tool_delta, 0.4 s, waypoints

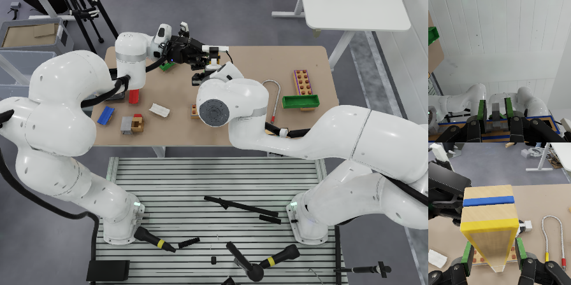R -5 693 574, -1 58 82, 100 0 1, 57. L -5 691 638, 98 -1 -21, 0 -100 1, 26. Camera 1043, -1 91 41, 100 1 0

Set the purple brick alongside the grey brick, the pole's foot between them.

R501499498500500500499 L500500500500500500499
